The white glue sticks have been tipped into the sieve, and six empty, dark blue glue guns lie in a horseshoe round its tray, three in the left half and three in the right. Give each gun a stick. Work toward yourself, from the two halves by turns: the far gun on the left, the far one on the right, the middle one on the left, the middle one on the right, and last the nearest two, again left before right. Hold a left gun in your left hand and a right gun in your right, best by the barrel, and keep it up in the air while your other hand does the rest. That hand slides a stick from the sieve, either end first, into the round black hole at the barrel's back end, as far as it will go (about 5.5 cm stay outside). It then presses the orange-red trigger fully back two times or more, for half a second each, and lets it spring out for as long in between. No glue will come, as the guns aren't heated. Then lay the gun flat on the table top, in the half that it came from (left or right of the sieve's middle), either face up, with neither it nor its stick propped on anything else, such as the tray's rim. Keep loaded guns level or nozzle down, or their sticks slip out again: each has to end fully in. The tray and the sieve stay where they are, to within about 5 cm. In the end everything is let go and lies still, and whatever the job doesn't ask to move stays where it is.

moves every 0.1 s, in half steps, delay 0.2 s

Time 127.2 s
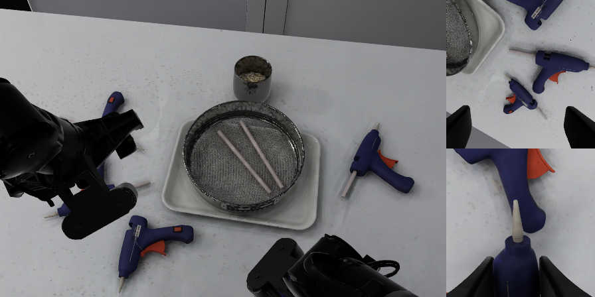C556 R537667288521598499578484560030 L461633327504593537410520460076

R404496469476604540490 L498526498495504505500
R388492494479602544490 L498518498
R377490516481602546490 L497516496
R370490550488602549490 L495516497
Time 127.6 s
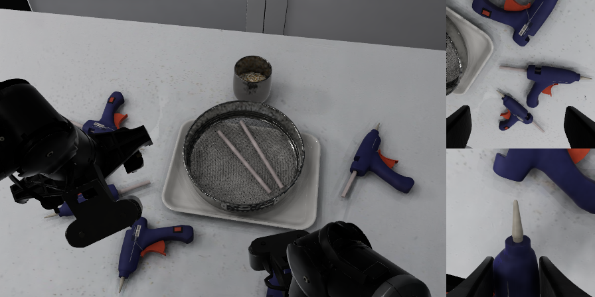C556 R520666283492599485599509508030 L461635327503594534410517461076

R368492573494604548490 L496516499
R372498594500604547490 L498512498
R376504610506604546490 L500508498
R393510625515602544490
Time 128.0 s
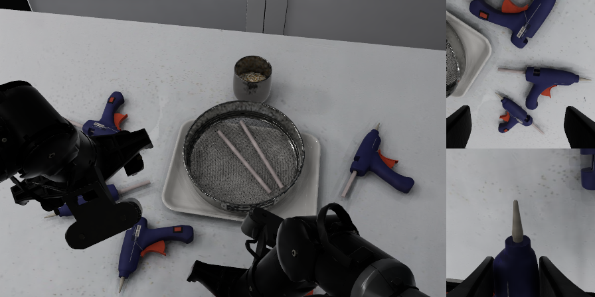C556 R498663294459591499581536454030 L461637327503594533409516462076

R407516635523600541490
R429516631536592537490
R444514625544586531490
R462502600555576527490
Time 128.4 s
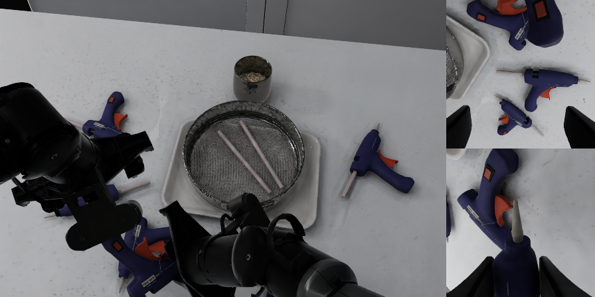C556 R479665315448577537536559427030 L461637327502594533409515462076

R471490580561566526490
R478476550562548522490
R483468529562538518490
R490470512549524512490
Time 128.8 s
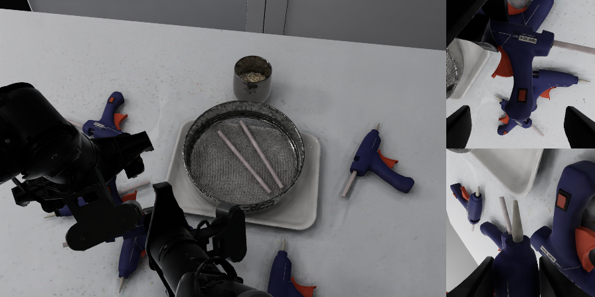C556 R472665329461552576500583444030 L461637327502594533409515462076

R494476501536516508490
R500488498519508505490
R502498500511504502490
R502504500
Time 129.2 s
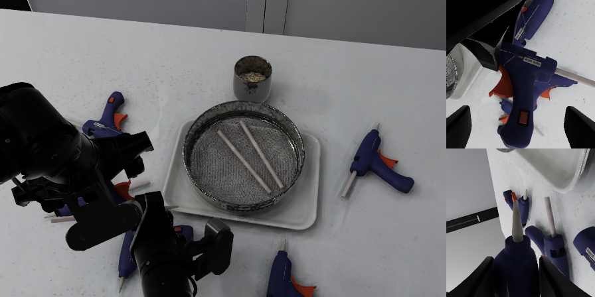C556 R470660331468531590489593465030 L461637327502594533409515462076

R502508500
R500508498
R500508498
R500508498
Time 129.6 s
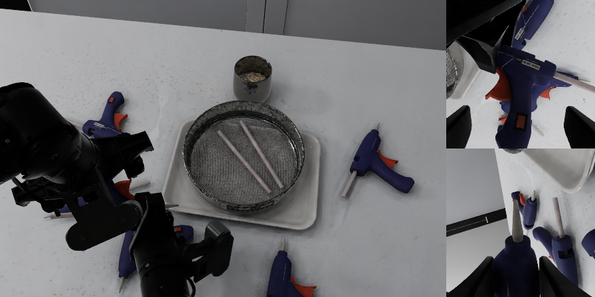C556 R470660332469529591488593466030 L461637327502594533409515462076

R500504498
hold
hold
hold
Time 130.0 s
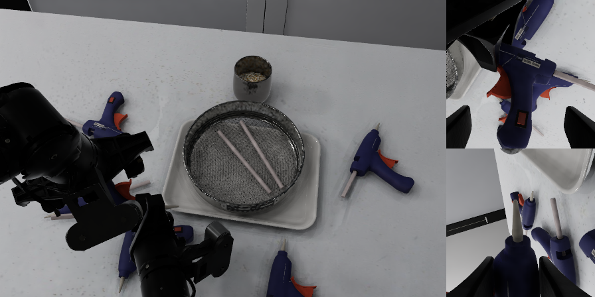C556 R470660332469529591488593466030 L461637327502594533409515462076

hold
hold
L500524510
L503548518
L503558520
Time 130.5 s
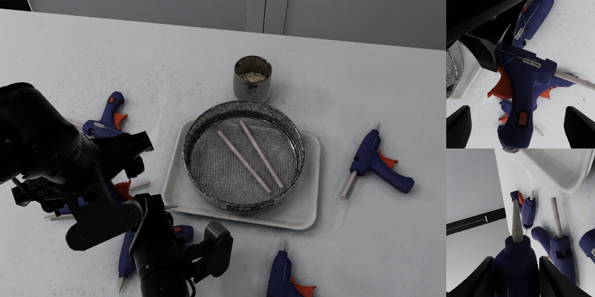C556 R470660331469529591489594466030 L461638327502594533409516462076

L501554520502502502500
L498530514502502502460
L498512511502500502460
L497500509502500502462
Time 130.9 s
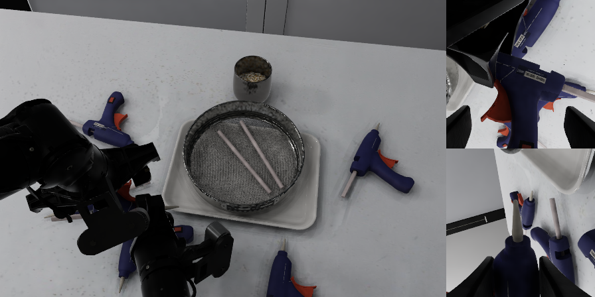C556 R470660331469529590489594466030 L462647329503595532408515463062

L495500505502500502482
L497498507502500502493
R496498499 L499496506504498499495
R496498499 L499496506504498499495
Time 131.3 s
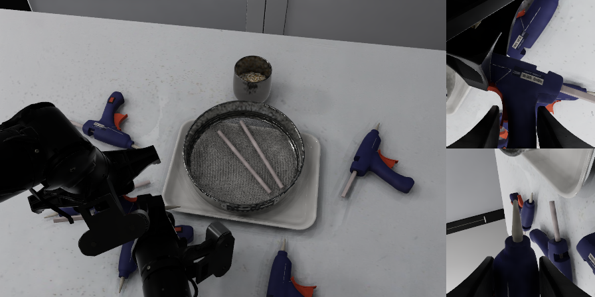C556 R471661331469529591491594467030 L462648329502595531408514463029

R496498501 L501496506502498500495
R496498501 L501496506502498500506
R496498499 L501496506
R496498501 L501496506
R496498499 L501496504
L501498504
L501498504
L501498504502500498540
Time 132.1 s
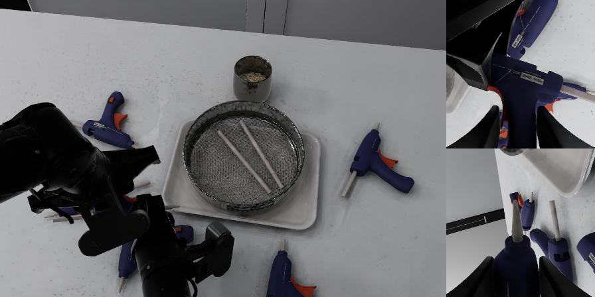C556 R471661332469529591491594467030 L462648329501595532408514463029

L501498504502500498540
L500500500500502500530
R505500503501500494490 L499502492496504503511
R505500503501500494490 L498502490
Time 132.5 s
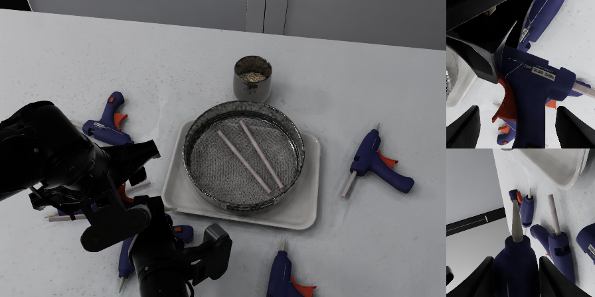C556 R469661331468529590487593466030 L462647331503594534409516462069

R505500503 L498504490
R505498503 L499504492
R505498503 L499502494
R505498503 L499502494
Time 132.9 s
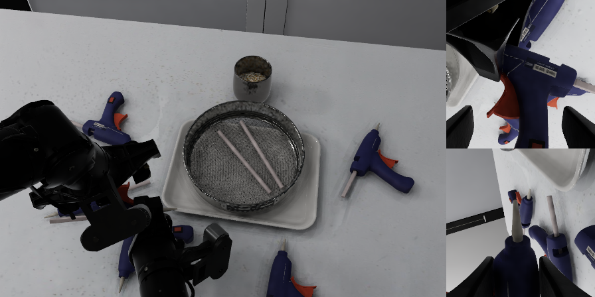C556 R470661331468529590489593466030 L462647331503594534409516463072

R503500504 L499502496
hold
hold
hold
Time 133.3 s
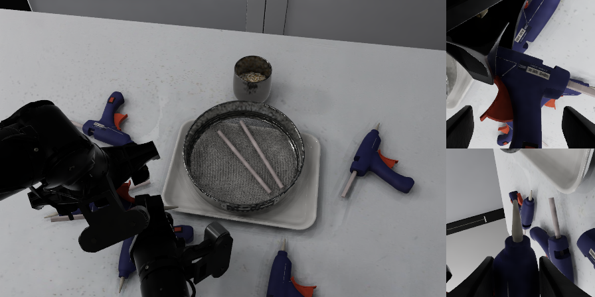C556 R470661331469529590489593466030 L462647330502594533408515463072

hold
L500500500500498500460
L500500500500500500460
L500500500500500500466
L500502500500500500485
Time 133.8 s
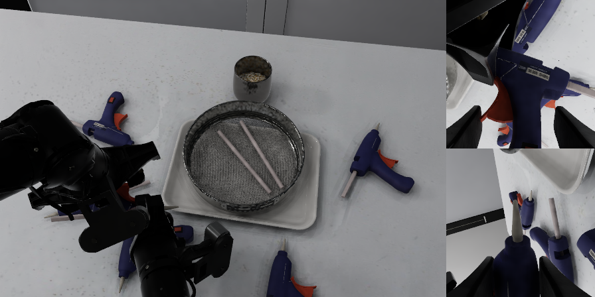C556 R470661331468530590490593466030 L462647330502594533408515463039

L504500499502500498494
L506500501
L506500501
L506500501
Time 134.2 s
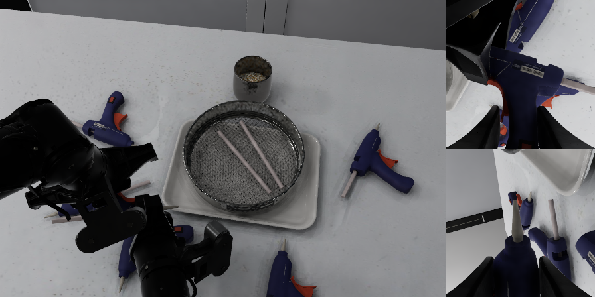C556 R470661331469530590492594466030 L461647330501595532408513463029

L504500501502498498506
L504498501
L504498501
L504498501
L504498501
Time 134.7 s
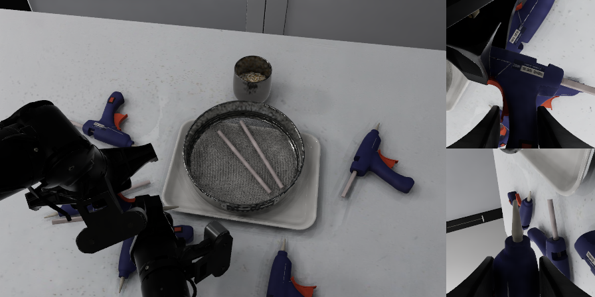C556 R470661331469530590492594466030 L461648330501595533408513463029

L504498501
L504498501
L504498501
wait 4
L502498500500500498540
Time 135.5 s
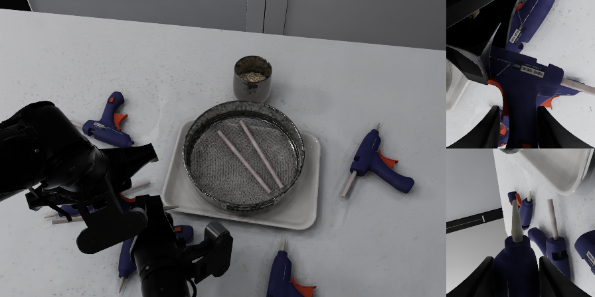C556 R470661331469530590491594466030 L461648330500594533408513463029

L502498502500500498540
R500498498503498491490 L496500499498502502535
R502502498505494483490 L483502497497504509515
R502502498505494483490 L483502497497504509505
